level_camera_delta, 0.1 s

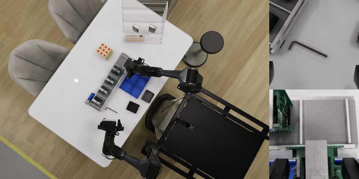R -29 1054 215, -42 86 28, 53 -1 85, 50. L -153 1008 -158, -5 85 53, 99 12 -10, 79. Camera 1187, 0 100 5, 100 0 0

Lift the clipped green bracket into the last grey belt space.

R502491506499500503484 L500500500500500500501
